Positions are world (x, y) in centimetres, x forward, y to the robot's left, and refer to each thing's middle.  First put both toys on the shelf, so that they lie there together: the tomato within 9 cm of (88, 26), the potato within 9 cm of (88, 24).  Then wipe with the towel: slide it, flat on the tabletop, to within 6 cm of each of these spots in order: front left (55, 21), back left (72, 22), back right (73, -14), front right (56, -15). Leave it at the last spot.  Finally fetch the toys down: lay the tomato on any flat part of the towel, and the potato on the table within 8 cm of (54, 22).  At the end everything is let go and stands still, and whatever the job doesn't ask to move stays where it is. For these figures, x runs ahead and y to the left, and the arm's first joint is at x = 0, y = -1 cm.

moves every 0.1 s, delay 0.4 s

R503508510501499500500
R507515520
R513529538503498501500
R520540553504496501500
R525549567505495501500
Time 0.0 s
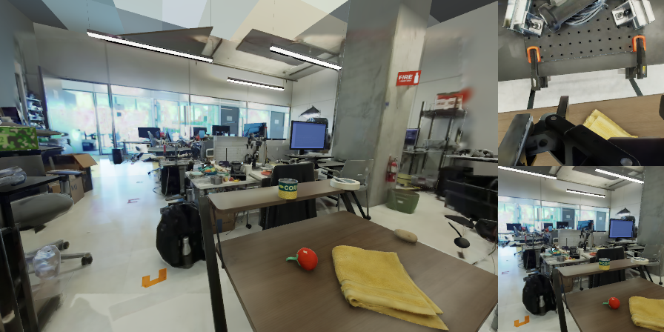C511 R606506301507596474408496462089e650392220

R527554575505495501500
R527556580505494501500
R526558582505494500500
R526558583505494500489
R525558583506494500489
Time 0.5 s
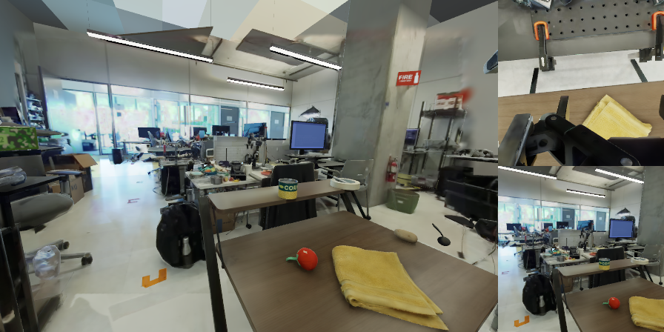C511 R610515311505597478408496460089e647393228

R524558583506494501485
R524558583506494501493
R523558584506494502487
R522558585506495503492
R521558584506495503493
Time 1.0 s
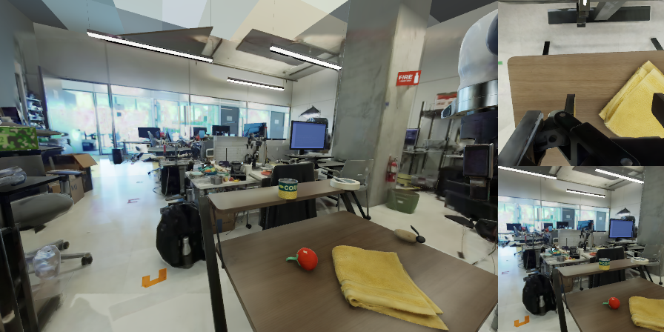C511 R620537340504599487411498455077e639401255

R520559584506495503500
R516554577506495503500
R513549571505496504500
R507537558504496504500
R504527547504497504500
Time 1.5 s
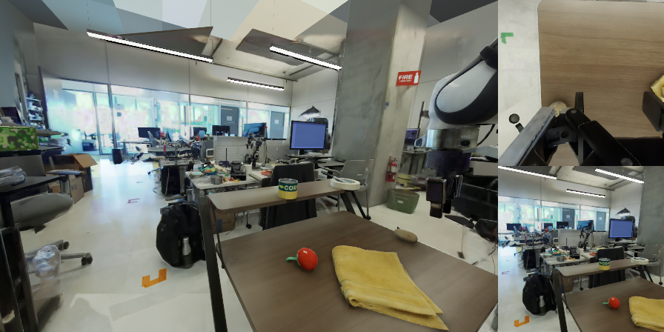C511 R629557367504600494414500449062e636418278

R500514533503498503500
R497506522502499503500
R495500515501499503500
R495498510501499503500
R496498508
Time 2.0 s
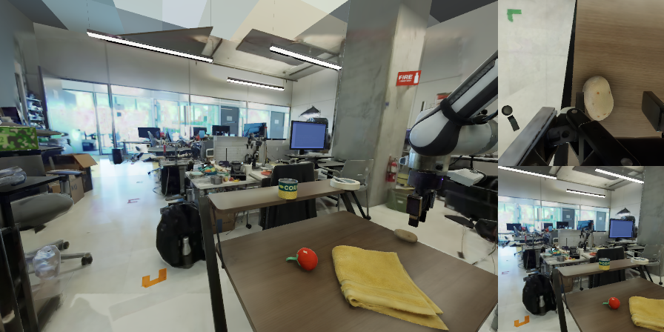C511 R635573385503600499416502446061e637436291

R497498506
R498499505
R499500503
hold
hold
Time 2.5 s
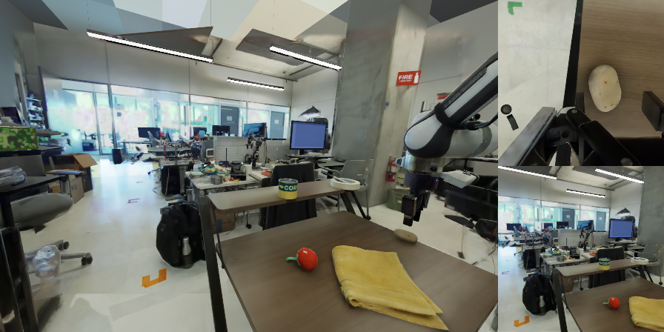C511 R634574389502600501416502445061e638439293

hold
hold
hold
hold
hold
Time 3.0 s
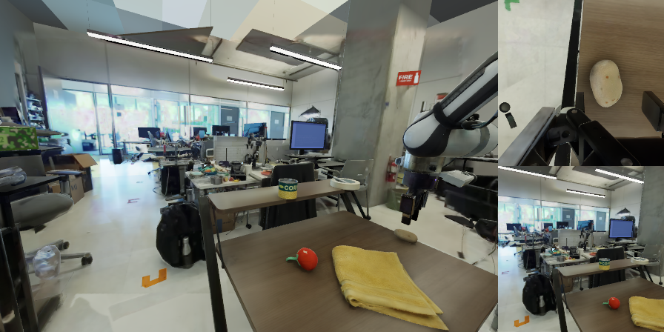C511 R634574390500600501416500445061e639440294

R500510500500494500500
R501522501500487500500
R501532503500483500500
R502538505501482499500
R503534508502487499500
R504528509503491498500
R503520510503495498500
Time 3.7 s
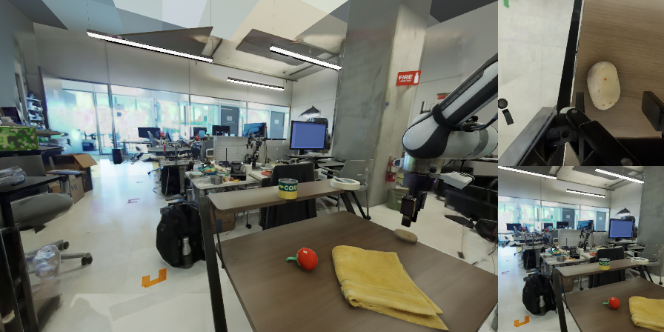C511 R633575390499600500419499441061e639441294

R503513509503497498500
R502508509503498498500
R503505508503498498500
R503504507503498498460
R503503506503498498460
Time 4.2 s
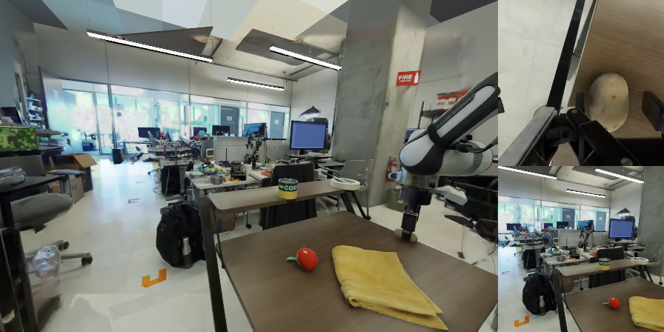C511 R633587389498600498428497430061e640449297

R503501503502498498460
R503499501502498498460
R503499501502499498462
R503499501502499498471
R503499501502499498471
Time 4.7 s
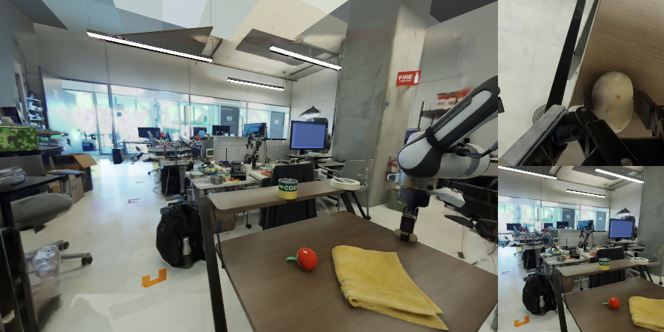C511 R633589390499600498429498430043e640451298

R503499501502499498471
R503499501502499498490
R503499501
R502500500
R501500498
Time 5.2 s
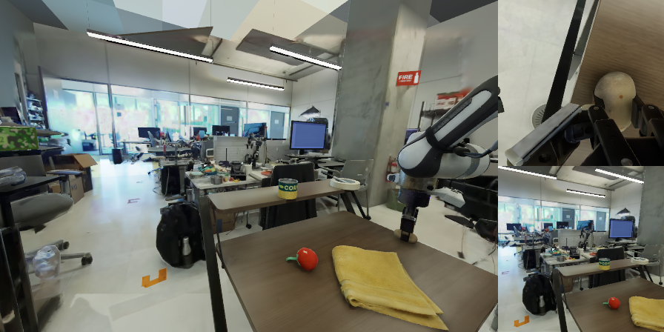C511 R633589390499600498429498430029e640451298

R500500497
R500499497
R500498498
R500498499
R500497499
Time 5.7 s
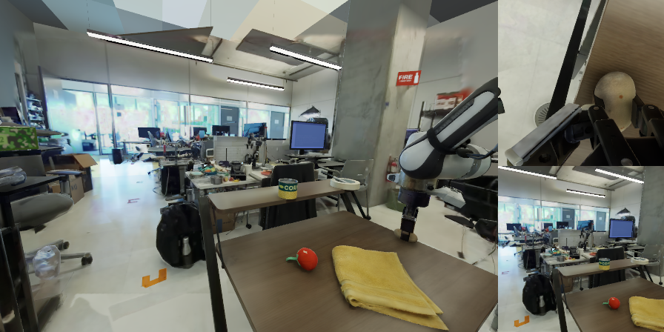C511 R634589391500600500430500429029e640451298

R500497499
R500498499
hold
hold
hold
hold
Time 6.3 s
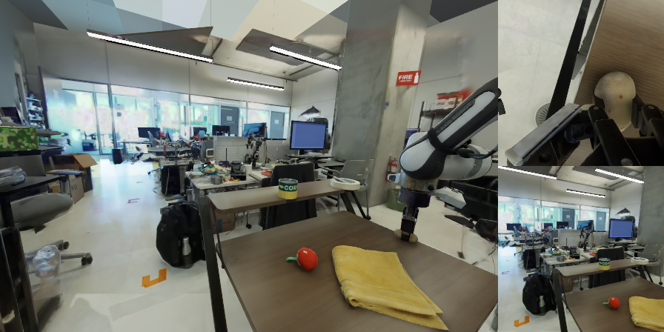C511 R634589390500600500429500429029e640451298

R498487500
R496473500
R484457498501500501490
R472445494501501501490
R450447488503502503490
R432453483504503504490
R418464480505504505490
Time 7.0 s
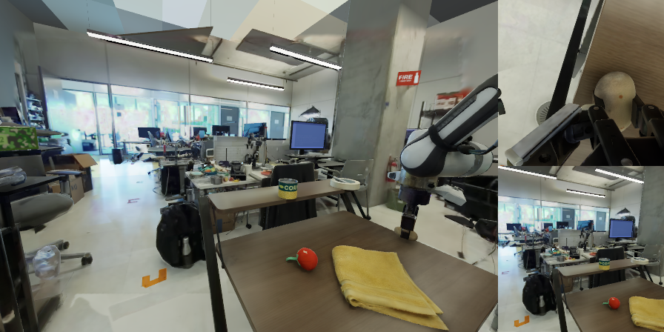C511 R633585391500600501429501429029e640448297

R412472480507505506490
R411477482508506506490
R412478484509507507490
R413477486509507507490
R414476487509507507490
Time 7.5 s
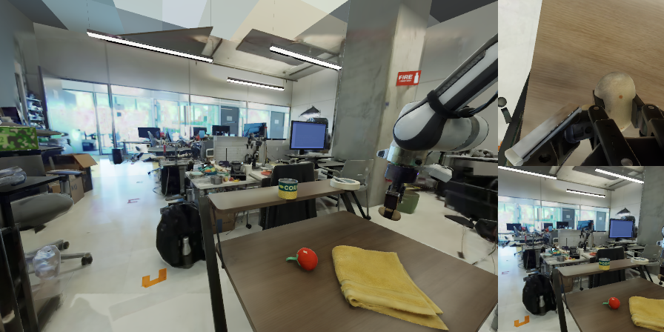C511 R615569389496600506428501431029e635436291

R414476488508507507490
R414476489508507507490
R415476491509508507490
R416476493509508507490
R416477495509507507490
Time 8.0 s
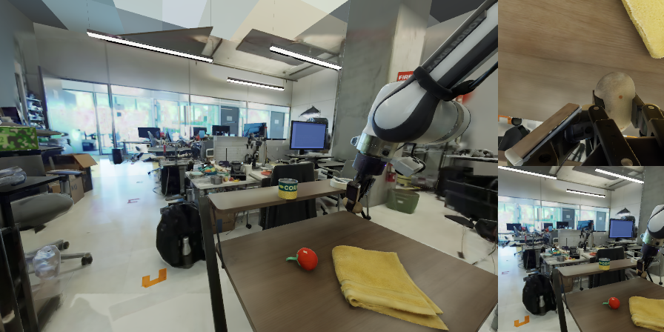C511 R576559382488597519424503436029e622429283

R414477498509507506490
R415480509510507506490
R414484519510507506490
R421496539510506505490
R428507556509505504490
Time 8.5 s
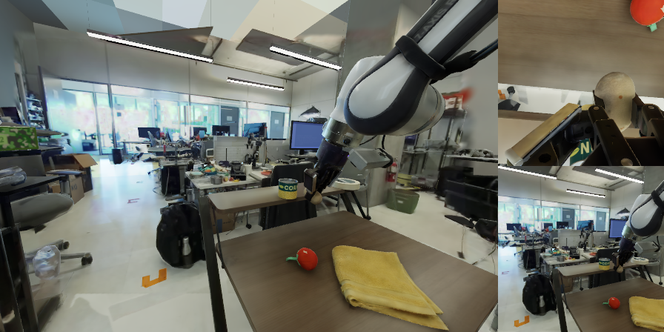C511 R542549374480594529419501442029e609428275

R443523562507503501490
R453536562505502500490
R464539550503501499490
R470538539
R477530528
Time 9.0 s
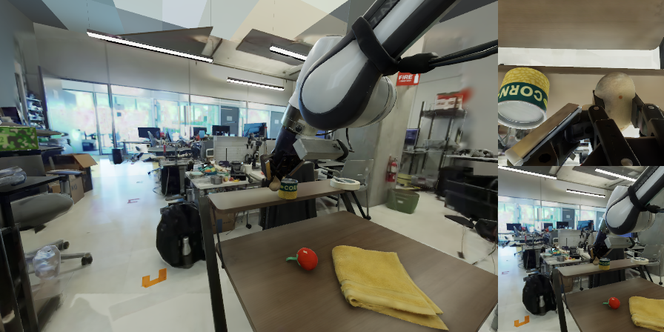C511 R514542377474589539415498448029e597436271

R481522520
R485514514
R488510509
R490507506501499500530
R492506504501499499530
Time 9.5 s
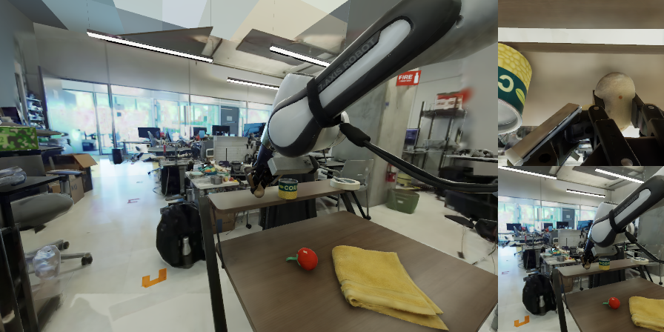C511 R505553390476588541414500449029e592459278

R494504502501499499530
R496503499500499499522
R497503499500499499512
R497503499
R497503499
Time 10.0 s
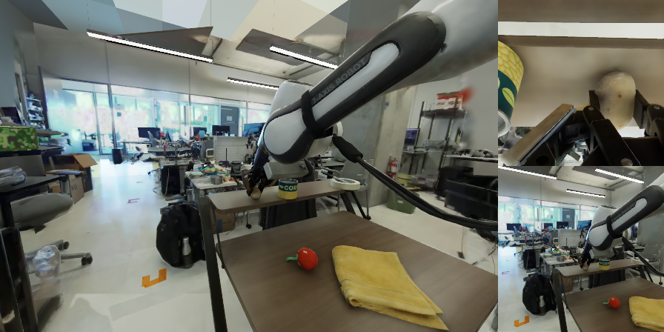C511 R503555392475587542414499449041e592466279

R497503499
R497503499
R497503499
R497503499
R497503500
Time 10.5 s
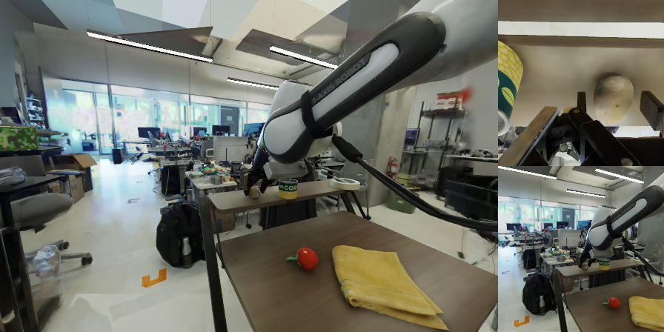C511 R503554392475587542414499449058e592466279

R497502500
R497501501
R498501501
hold
hold
hold
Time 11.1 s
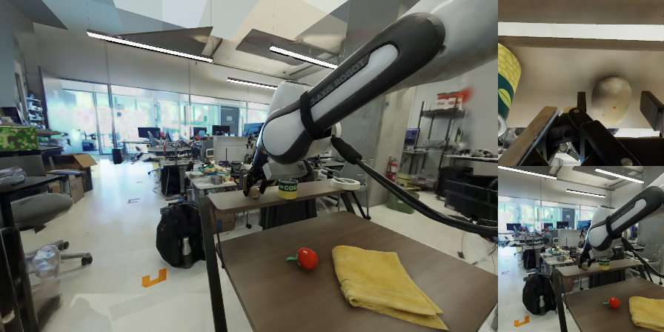C511 R503555391476588542414500449058e592467279

hold
hold
R505490494
R509480488
R520470475496500498500
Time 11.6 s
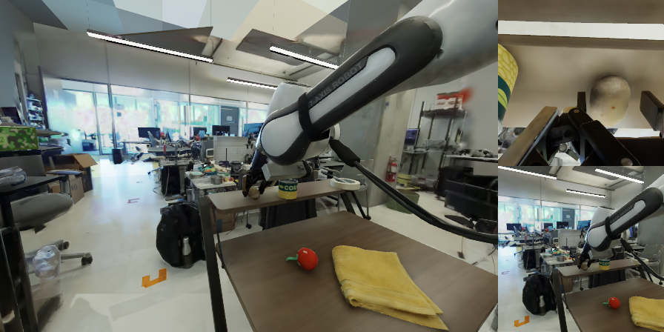C511 R502555392475587542414500448058e592467278

R532462461493499496500
R546470447488499493500
R556481435484499491500
R562506425480498489509
R563525420478498489509
R558543421478497489512
R553552426479497490505
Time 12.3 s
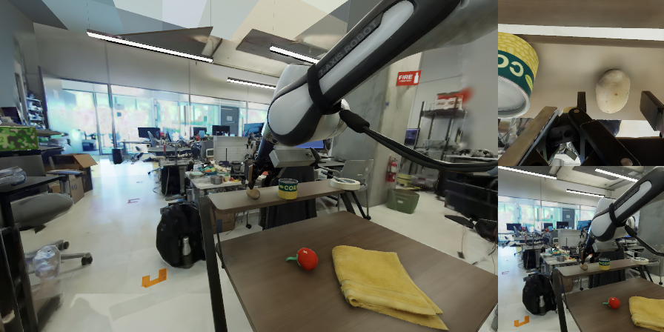C511 R507548389477589540414501448058e592456277

R545550436481497492500
R538543444483498493500
R527530457487498495500
R518521467490499497500
R508511476494499499500
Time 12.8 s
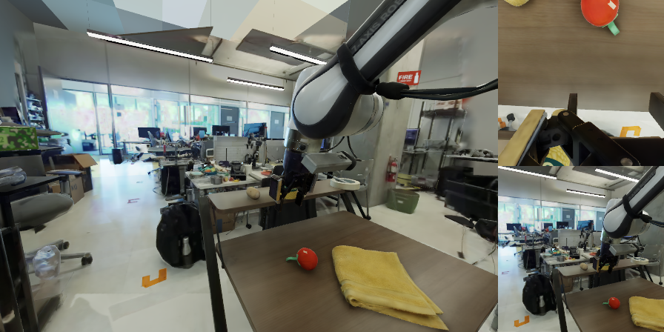C511 R530560367494599515415503447073e597440274

R503504483496499500500
R500500486497499501500
R500499488
R500499488
R500498489
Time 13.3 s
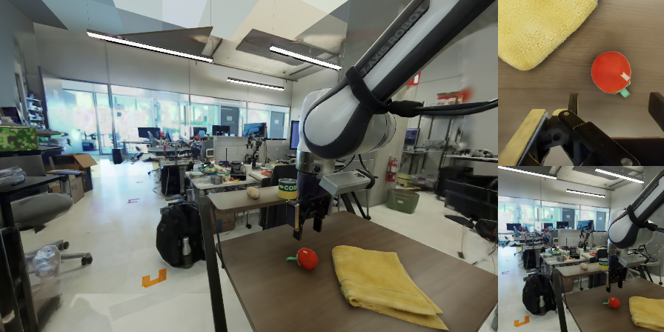C511 R539571357501600503416502446072e598441275

R500498490
R501497492
R502496495
R502496497
R502497499
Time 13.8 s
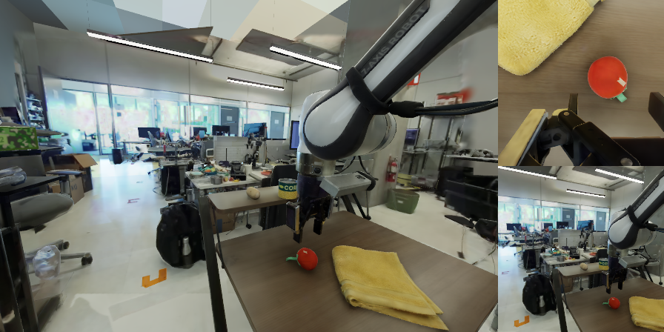C511 R539572355501600501416501445072e598441276

R501498501
hold
R500501502
R500502502
R500502502
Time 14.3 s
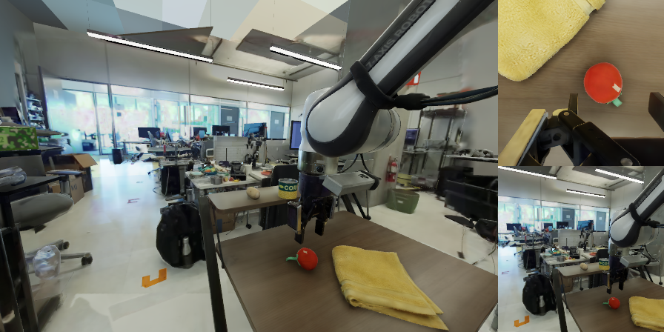C511 R539571353500600499416500445072e599439275

R500502503
R499502503
R499502502
R499502502
R500502502
R500502501
R500514502
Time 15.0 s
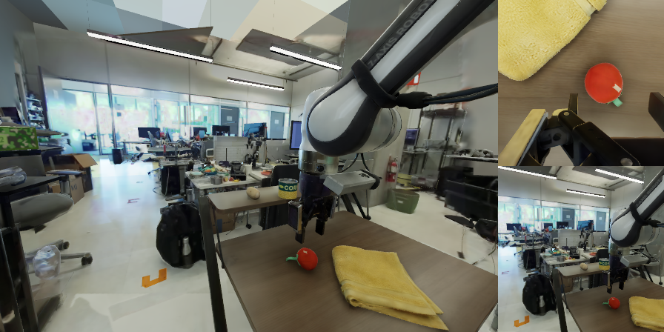C511 R540571353500600500417500445072e599439275

R500525502
R499536502
R498542504
R496538505
R495531507
R494521508
R493513508
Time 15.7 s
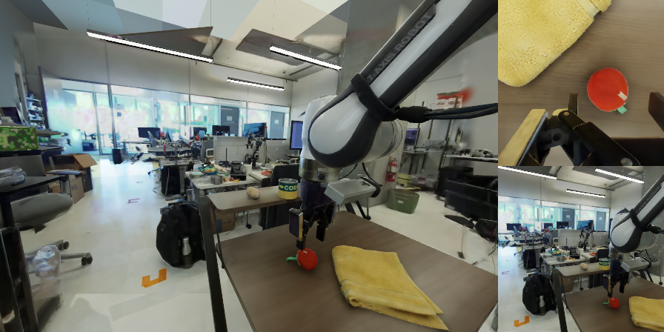C511 R541576353501600500417501445072e598442276

R493507508
R494505507
R494504506500500501460
R495503505500500501460
R496501503500500501460
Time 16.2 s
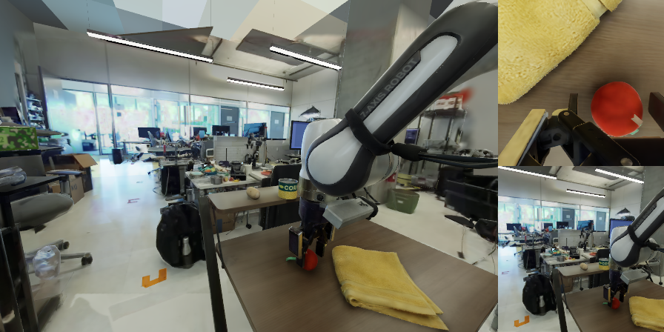C511 R541586353501600500417501445072e597449278

R498499501500500500460
R498499501500500500460
R498499501500500500460
R498499501500500500460
R498499501500500500460
